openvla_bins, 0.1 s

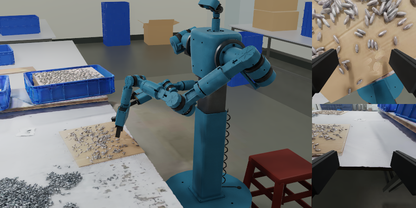R -190 -5 2300, -88 45 -18, -35 -34 87, 72. L -199 152 1926, -21 91 37, 11 -35 93, 72. Camera 861, 0 -94 -34

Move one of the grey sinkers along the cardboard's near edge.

128 128 128 128 128 128 255 128 128 128 128 128 128 255
